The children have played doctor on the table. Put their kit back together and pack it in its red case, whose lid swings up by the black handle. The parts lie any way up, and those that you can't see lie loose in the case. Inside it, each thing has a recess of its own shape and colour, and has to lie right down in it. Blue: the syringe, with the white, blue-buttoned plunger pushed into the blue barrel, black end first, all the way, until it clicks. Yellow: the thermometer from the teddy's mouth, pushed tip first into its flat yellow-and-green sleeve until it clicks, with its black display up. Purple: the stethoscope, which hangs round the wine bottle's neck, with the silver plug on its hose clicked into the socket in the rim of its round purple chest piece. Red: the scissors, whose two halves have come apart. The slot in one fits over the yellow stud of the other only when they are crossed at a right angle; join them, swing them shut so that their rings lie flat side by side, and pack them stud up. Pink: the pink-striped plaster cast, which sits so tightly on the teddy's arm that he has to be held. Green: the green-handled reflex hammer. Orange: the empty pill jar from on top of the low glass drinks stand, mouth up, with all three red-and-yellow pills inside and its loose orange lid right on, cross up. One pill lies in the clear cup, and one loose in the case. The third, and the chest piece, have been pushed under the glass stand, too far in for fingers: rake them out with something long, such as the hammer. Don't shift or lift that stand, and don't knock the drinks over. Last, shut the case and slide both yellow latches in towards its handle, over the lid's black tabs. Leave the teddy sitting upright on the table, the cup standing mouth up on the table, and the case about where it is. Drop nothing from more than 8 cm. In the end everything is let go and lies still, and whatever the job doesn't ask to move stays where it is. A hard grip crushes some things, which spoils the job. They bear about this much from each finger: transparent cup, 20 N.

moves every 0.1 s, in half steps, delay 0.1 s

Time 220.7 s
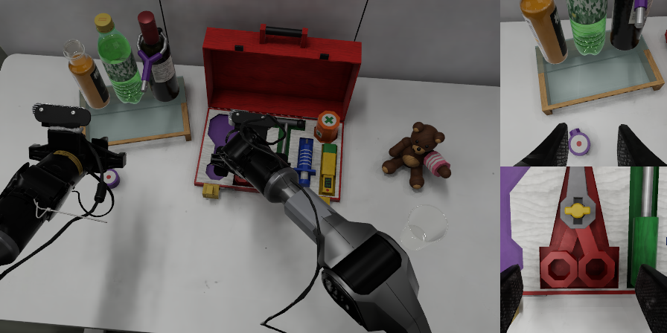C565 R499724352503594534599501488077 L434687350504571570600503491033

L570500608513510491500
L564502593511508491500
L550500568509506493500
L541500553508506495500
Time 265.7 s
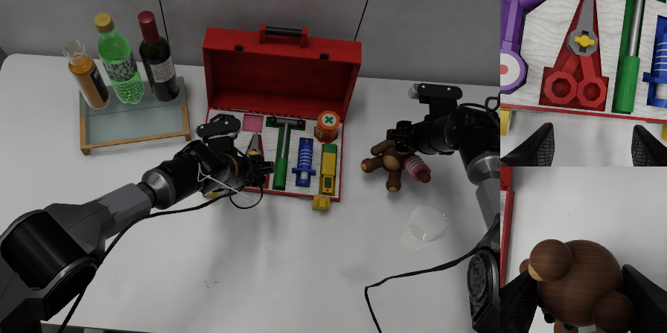C565 R572710360488590542599515496053 L500717343534588533593463503051

R413452441478554522490 L595472444488460429500
R431456444479550518490 L592474450486458431500
R454464454485538511490 L583476461486456433500
R469468465489530509490 L576478469484454433500
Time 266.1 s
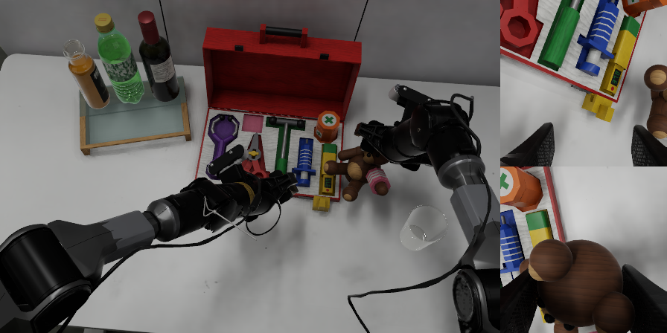C565 R557705352487594532591524466053 L516713333557573538570433525051

R486474479496518504490 L571478480482454433500
R497478488498510500490 L567484484482454433500
R503480494 L561486491480454433500
R506482495 L560482495482454435500
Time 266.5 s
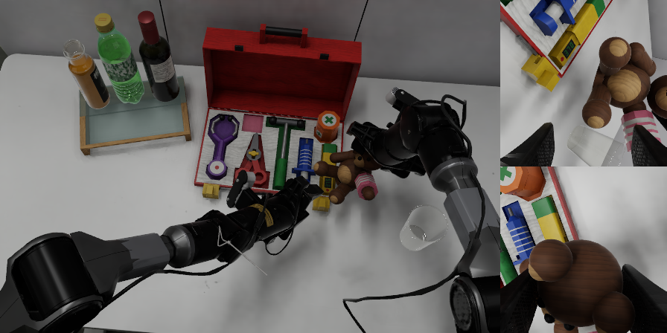C565 R553704349488595529586525456053 L528709329569553549532417545051

R504480498 L558478499482456435500
R504480498 L558472503484456433500
R502482500 L553466505486462437500
R502486500 L547464506489468445500
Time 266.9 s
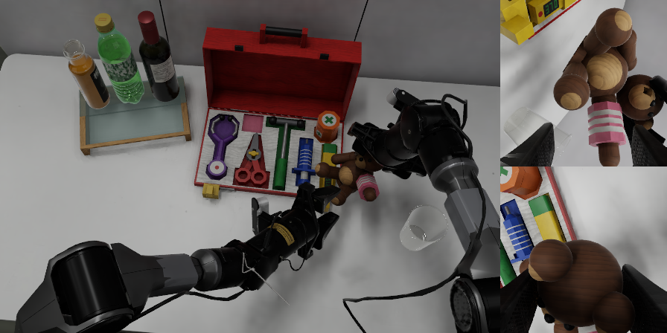C565 R554703348489595529586524455053 L538706327571534562490418556051

R500492502 L535472505492478459500
L526478504495484468500
L516488503498490480500
L508496501499494490500
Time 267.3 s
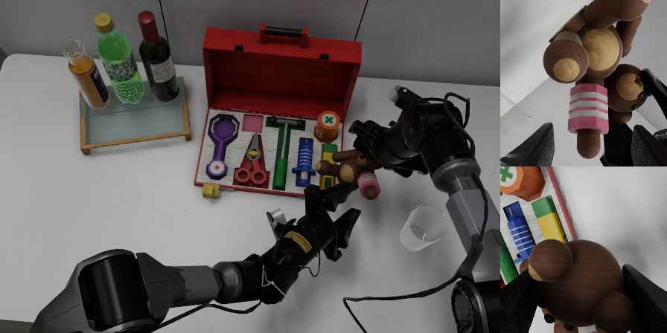C565 R554701348489595530586524456053 L544702328569522569465426557051

L504500502
L504500502
L504500502
L504500502
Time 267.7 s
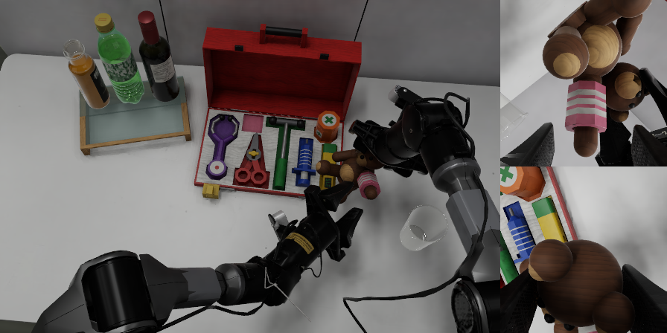C565 R554701348489595530586524456053 L544702328568520571462427557051

hold
hold
hold
hold
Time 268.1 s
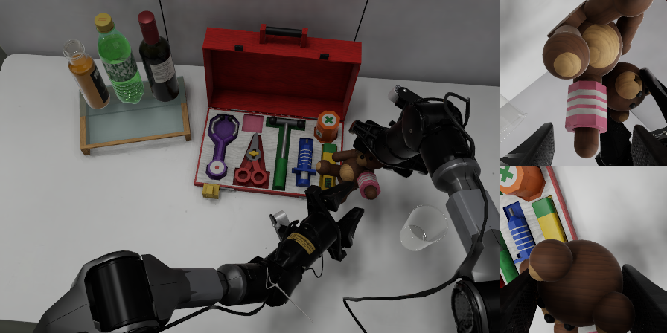C565 R554701348489595530586524456053 L545702328568520571462427557051

hold
L515508511500504502500
L526512518502506504500
L526514520502506504500
L522516520501506506500
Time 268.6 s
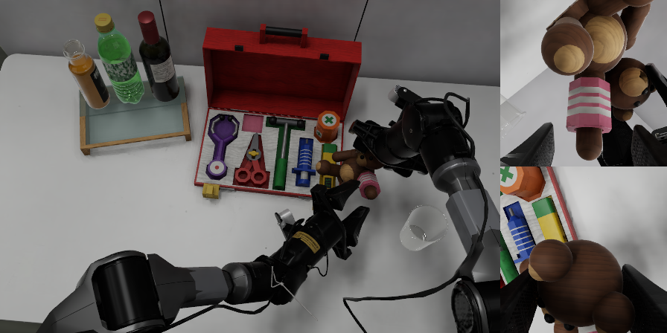C565 R554701348489595530586524456053 L548702329569518570462427556051

L518516523501506506500
L516514521499504506500
L514512519
L512510517
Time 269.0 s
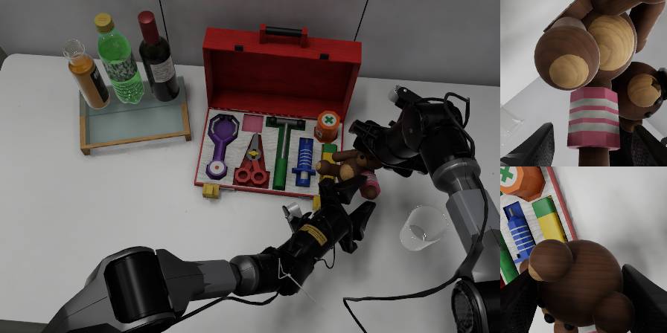C565 R554701348489595530586524456053 L551704332570519569463426557051

L510510517
L505510514
L503510514
L503510514
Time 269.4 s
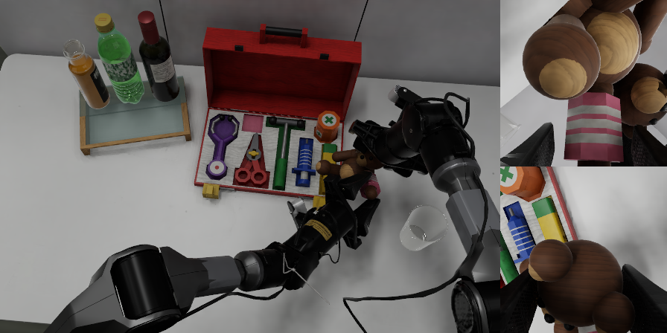C565 R554701348489595530586524456053 L553704334570519569464426557051

L501510512
L499508510
L497508506
L497508506
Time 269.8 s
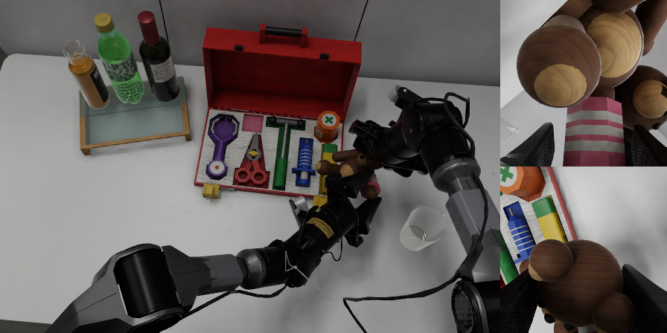C565 R554701348489595530586524456053 L554704335570519569464426557051

L497508506
L497508506
L496506504498500502460
L498504502500500500460
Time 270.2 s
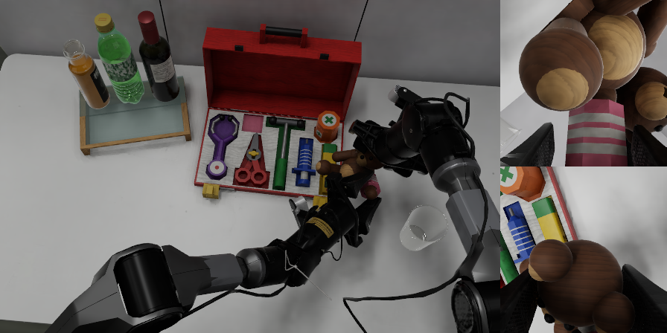C565 R554701348489595530586524456053 L554705335570520568465426558045

L498502502500500500462
L498504502500500500467
L500504500500500500467
L500502498500500500467
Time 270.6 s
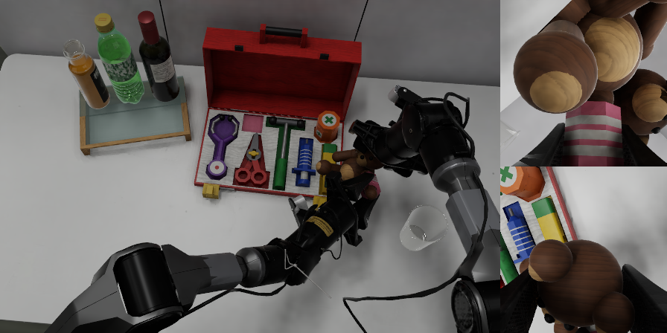C565 R554702348489595530586524456053 L554705335570520569465426557034

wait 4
R502502504 L497496494
R503506506 L497490490
R503508510 L495488484
R505510514 L494484478
R505510516 L497476470
R506508518 L499470464
R508508521 L501466460
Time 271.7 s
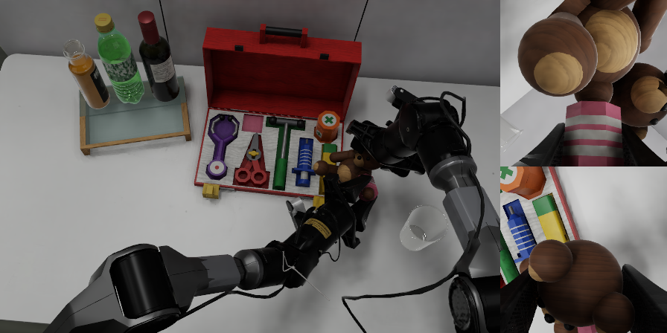C565 R553703348488595528586524455053 L552705334569522569465426558034

R512508525506500499490 L504458455
R517508533508502497490 L508454449506504497490
R523510536510502497490 L511448443506504497490
R526510542512502495490 L513444439508506497490
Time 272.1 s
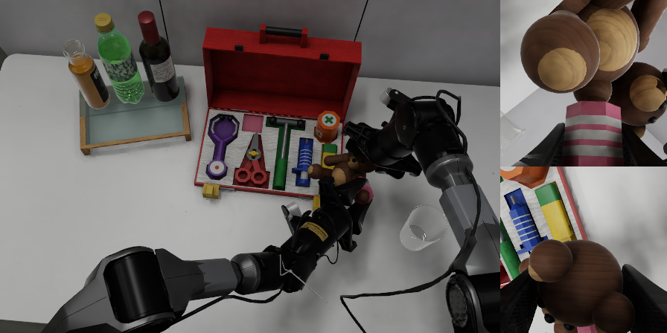C565 R550704347486596525586524455053 L550705333567524571464428559034

R532510545514502495490 L517440436510508497490
R537510551516504495490 L521438436512510495490
R541508553515506493490 L525438438514512495490
R543510556517506492490 L527434435514512495490
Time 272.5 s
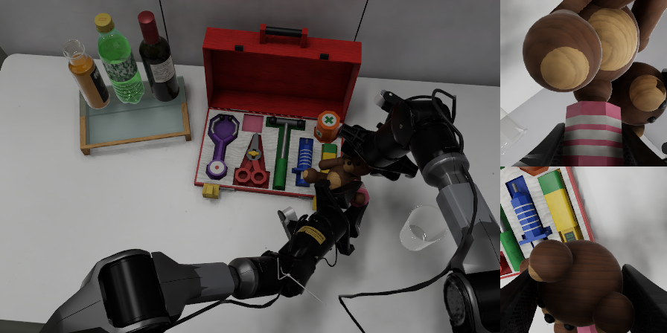C565 R548704346484596522587525456053 L548705331564526572462429560034

R545510558517508492490 L528432431514514497490
R547512560519508492490 L530430427516514497490
R550512564519508492490 L530428425516514497490
R552512564521508490490 L532428427518516496490
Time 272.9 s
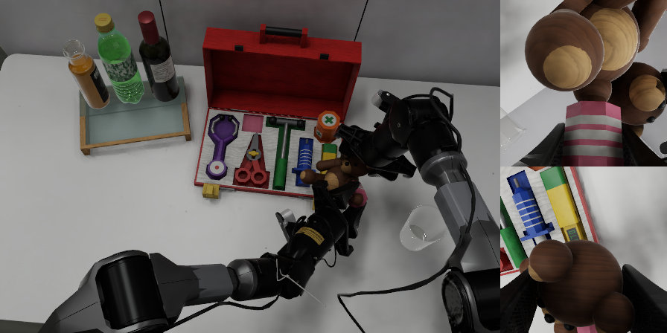C565 R547704346483596520587525457053 L547705331563527573461430560034

R554510566521508490490 L534428429518516496490
R556510565523510490490 L536428431518518496490
R556510565523510490490 L536428431518518496490
R558510565523510490490 L538428430520518496490
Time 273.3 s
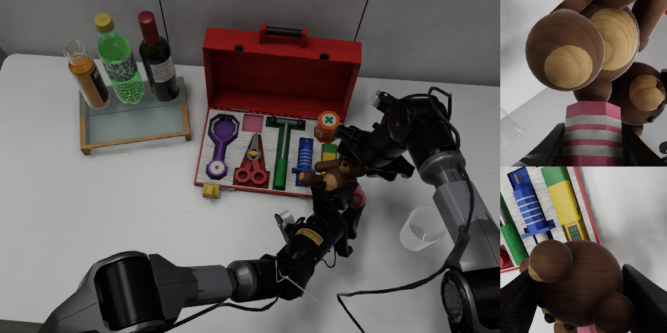C565 R546704345482596519587525457053 L546705331562528573461430560034

R558510567523510490490 L538428430520518496490
R558510565523510490490 L536428431518518496490
R558510565523510490490 L536428431518518496490
R558510565523510490490 L538428428518518496490
R558510565523510490490 L538428428518518496490
R558510567523510490490 L538428430520518496490
R558510565523510490490 L538428430520518496490
R558510565523510490490 L538428430518518496490
R500500500500500500490 L500500500500500500490
hold
R506502505 L505490494
R507502507 L505490492
R507504507 L505484488
R507506509 L506480481
R505506512 L506476475
R505508514 L506472471
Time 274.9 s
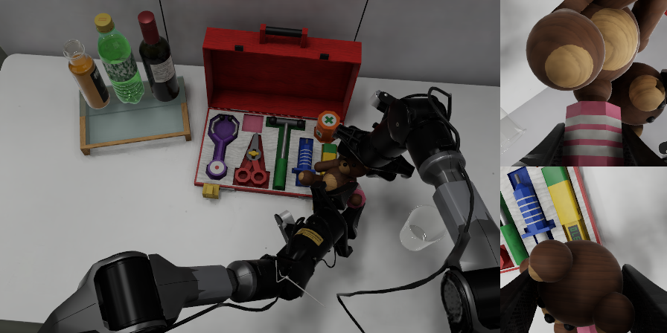C565 R546704345482596519587525457053 L546705331562528573460431560034

R507508513 L507466465
R509508515 L508460457
R512510519 L512454453506506499490
R514512523504504498490 L513450447506506499490
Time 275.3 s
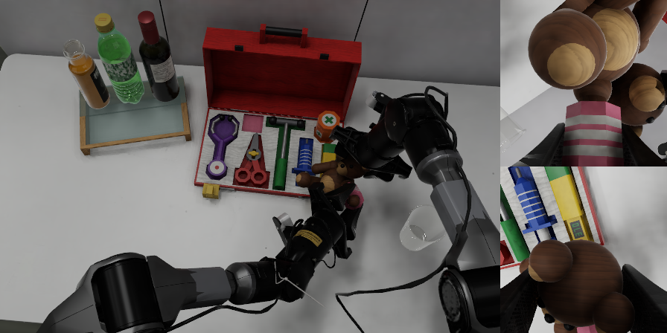C565 R545704345482597517587524458053 L545705330560530574459432561034

R517512529506504497490 L515444442508508499490
R519514532508506497490 L519440438508510499490
R523514536510508497490 L521434436510510499490
R528516542512508497490 L524428432512512499490
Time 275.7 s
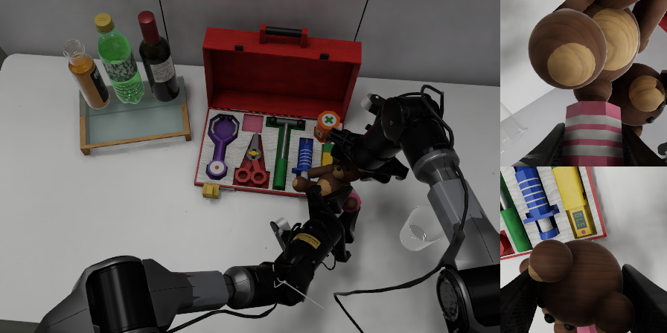C565 R543704343481597514588524459053 L543704328558532575458433561034

R530516546512508497490 L526424427514514499490
R532518549514510497490 L528422427514514497490
R535518553516510495490 L530420425516514497490
R537520557516510495490 L534418425516516497490
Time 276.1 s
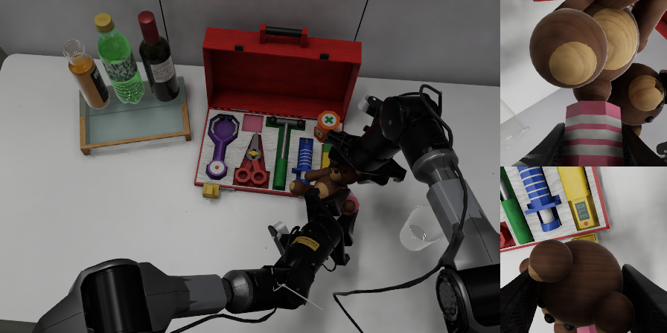C565 R542704341479597512588524460053 L542704327556534575457434562034

R539520559518510494490 L535416423516518497490
R542522563517512492490 L537412420518520496490
R544522564519512492490 L539412418518520496490
R544522564519512492490 L539412420520520494490
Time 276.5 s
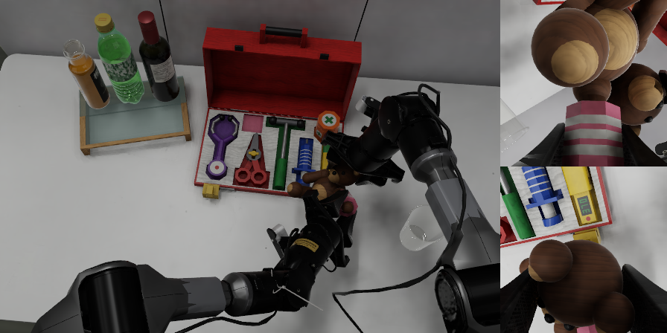C565 R541704341478597510589524460053 L541703326554536576456434562034

R546522566519514492490 L541414422520522494490
R546522566521514492490 L541414422520522494490
R548522566521514492490 L541414422520522494490
R548522566521514492490 L541414422520522494490
R548524566521514492490 L544414424520522494490
R548522566521514492490 L544414424520522494490
R548524568521514492490 L544414424520522494490
R548524568521514492490 L543414422520524496490
R548522566521514492490 L543414422520522494490
R548522566521514492490 L544414424520522494490
R548524568521514492490 L544414424520522494490
R548524568521514492490 L543414422520524496490
R500500500500500500490 L500500500500500500490
hold
R505504506 L505488492
R507504507 L507488491
R507504507 L507482485
R505504506 L508476481
R506504505 L508470475
R506504505 L510466471
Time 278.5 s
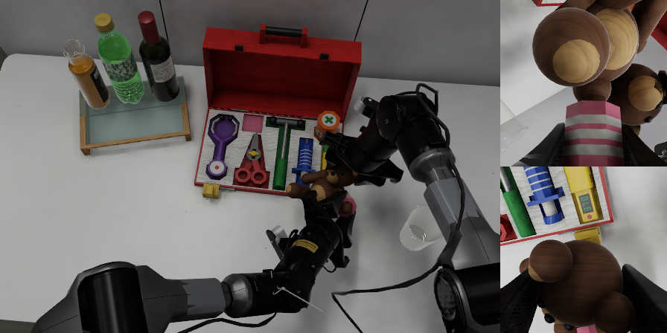C565 R540704340478597510589524461053 L541703326553536577455435561034

R506502505 L511458465
R508502505 L512452459504506500490
R509502507 L516446452506506499490
R509502509 L518438448506506497490
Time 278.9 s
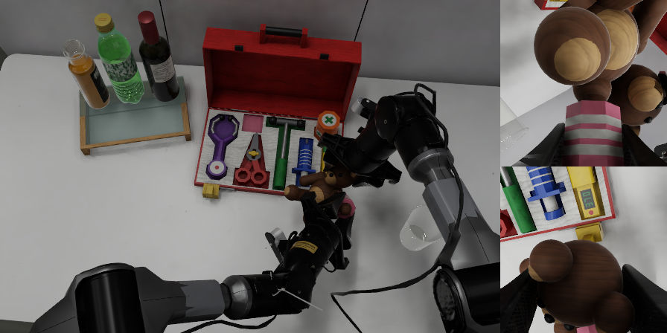C565 R539704340478597508589524461053 L540703325552538577455436562034

R511502513504504498490 L519432444508508497490
R514502517506504497490 L521426440510510497490
R516500521508506497490 L525420438512510497490
R518500525510506497490 L527414435514512497490
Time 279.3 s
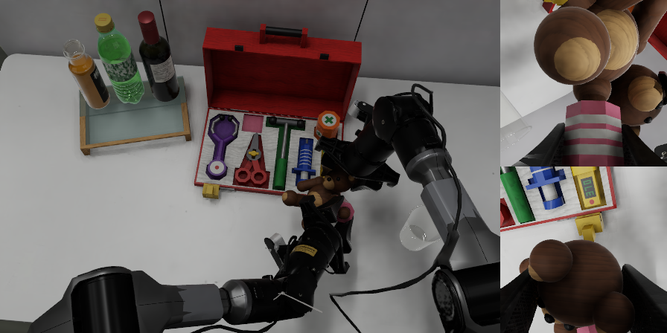C565 R538704338477597505590523463053 L539702323549541577454437563034

R520502526510508497490 L530406429514512497490
R525504528510510497490 L533402423514514495490
R527508528508510495490 L537400416512516495490
R530512527508510495490 L539398414513520493490
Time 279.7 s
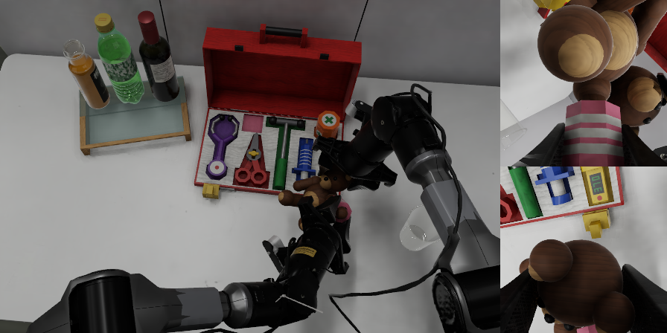C565 R536702337475597506590525464053 L538701322545542579453436561034

R533514529507510493490 L543398412513522493490
R537514531507510493490 L545400412513524491490
R537516531507510491490 L548400409513524491490
R539518531507510491490 L549400411515526491490
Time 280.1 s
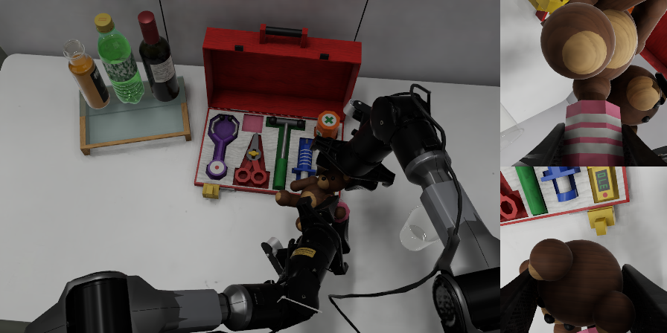C565 R535702337474596506590526464053 L537700322543543580452436560034

R539518531507510491490 L550398407515526491490
R541518533507510491490 L550400407515526491490
R541518531507510491490 L550400409515526491490
R543520532507512491490 L552402409515528491490
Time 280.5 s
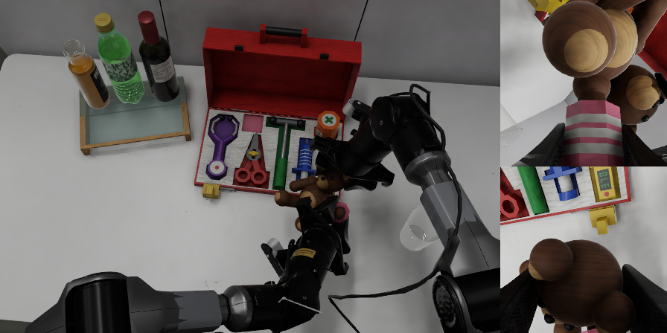C565 R535701337474596506590527465053 L536699322542543580451436560034

R543520532507512491490 L552402409515528491490
R543522532505510492490 L552402409515528491490
R543522532505510492490 L552402409515528491490
R543520532505510492490 L552402409515528491490
R543520532505512492490 L552402409515528491490
R543522532505512492490 L552402409515528491490
R543522532507510491490 L552402409515528491490
R543520532507510491490 L552402409515528491490
R543522532505510492490 L552402409515528491490
R543522532505510492490 L552402409515528491490
R500500500500500500490 L500500500500500500490
hold
R506504503 L507488491
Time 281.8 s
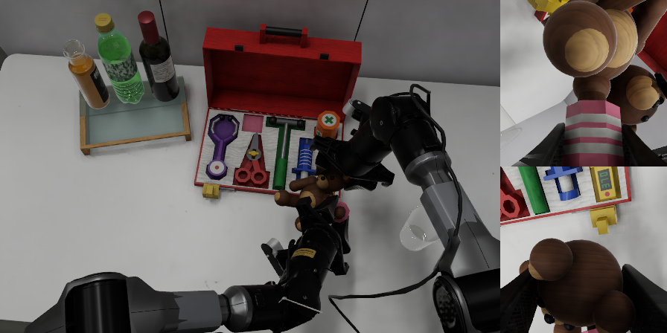C565 R535701337474596507590527464053 L536699322541543580451436559034

R506504501 L507486489
R506502501 L507484487
R506502501 L507484487
R502500500502506500490 L505486486504510500490
R500498498504510500490 L503486484508516501490
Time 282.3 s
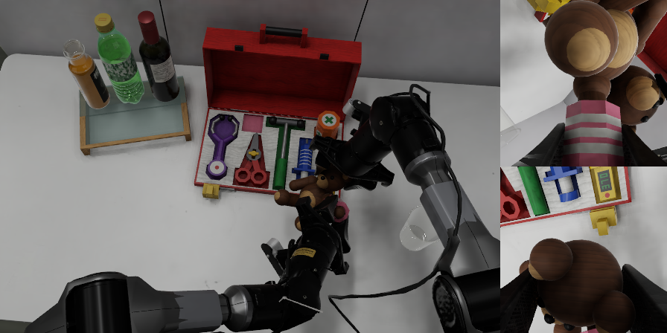C565 R535701337474596507589527464053 L536699322541543580451437559034

R498496496508518501490 L496488480510524501490
R497490494512522503490 L492486479512528503490
R497488492514526503490 L488484479514530503490
R497486492514528503490 L488482479516532503490
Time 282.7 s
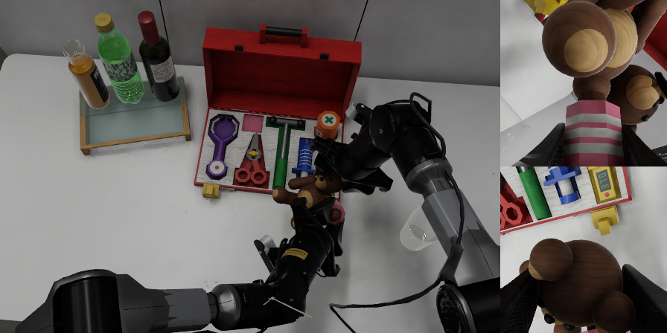C565 R534701336474596512586529457053 L535699321549540577457434561034

R495488492516530503490 L486484479516534503490
R495488492516530505490 L486484477516534505490
R495488490516530505490 L486486477516534505490
R497488488516530505490 L486484477516534503490
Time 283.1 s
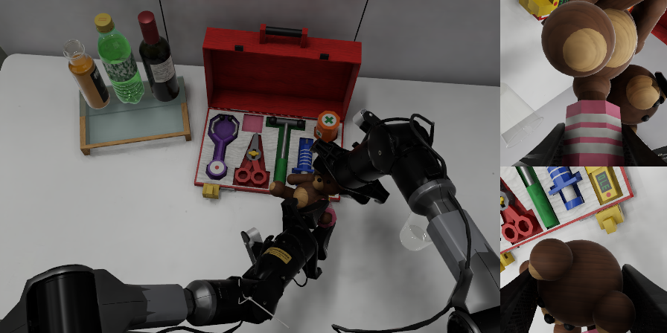C565 R533699335475594523578534447053 L531699320560536571469428562034

R497488488514530505490 L486484477516532503490
R497488488514528503490 L486486477514532503490
R497490490512524503490 L488484481514526501490
R499492490510522503490 L490484483514524501490
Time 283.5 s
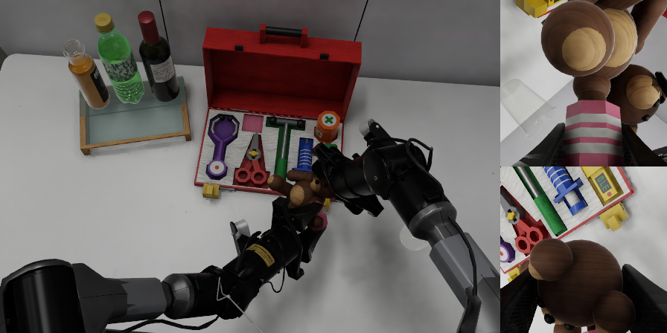C565 R532698333478592534568539438053 L528698318570532564480423561034

R504496500510514501490 L500474480512518497490
R509498509508510501490 L508466477510514495490
R512500517508506499490 L514458477509510493490
R507502511504504502490 L514460479507508491490
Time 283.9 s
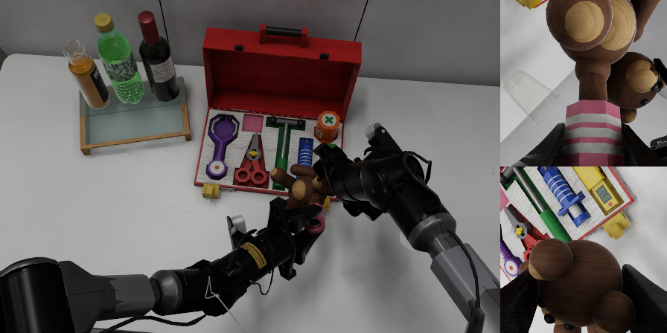C565 R534697334482589542564543436053 L528696316576529559485421559034

R498506504502502502490 L513466483507506493490
R496506504 L515464483507506491490
R492508499 L510470481505504494490
R487508491 L503476486504502496490
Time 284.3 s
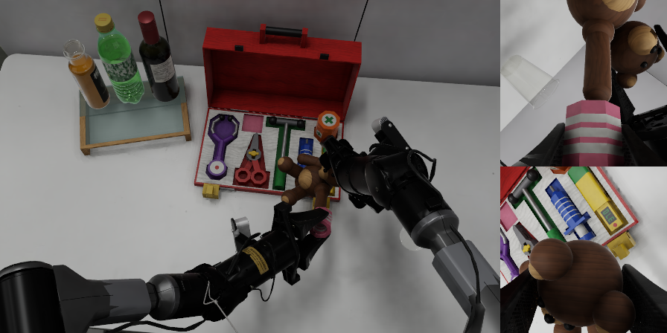C565 R537697338484587546563545436053 L530693313578526556486420558034

R485506489494498505490 L497478488
R485506489494498505490 L493480491
R485504489 L491484491
R483504489496498504490 L491488491
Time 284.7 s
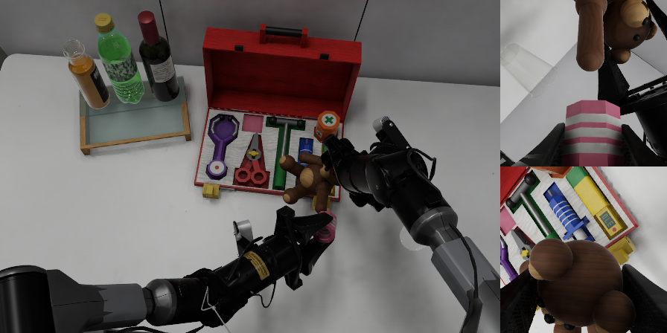C565 R537699339484587546562545436053 L531689310580524555486419556034

R483502489496498504490 L491488489
R483502491496498504490 L491488489498498500490
R483504489494498505490 L491488489
R483504491494498505490 L491490489
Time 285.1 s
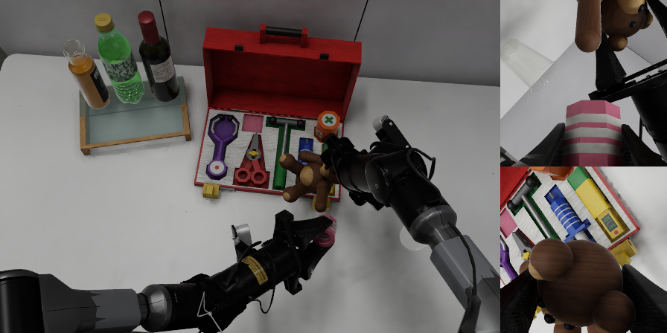C565 R537699340484587547562545436053 L530687308580524555485419556034

R483502491494498505490 L493494487
R483502491496496504490 L493496487
R483502491496496504490 L493494487
R481502492496496504490 L491494487
